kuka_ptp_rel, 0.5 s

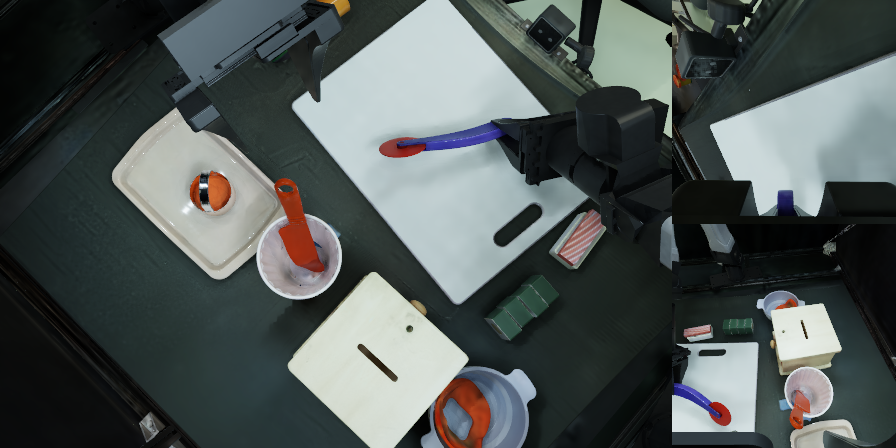R joints -1 75 87 -52 1 0, 66 -123 299, 16 76 -64, 98 -20 0, 73. L joints -33 103 54 -1 3 101, -159 32 56, -32 -57 -76, 48 59 -64, 11. Camera 149 20 757, -10 -9 -99, -66 75 0

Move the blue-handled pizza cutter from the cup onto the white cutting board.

L: PTP_REL {A1 0.14, A2 1.15, A3 -0.99, A4 2.28, A5 0.56, A6 -0.07}
L: GRIP(0.0)
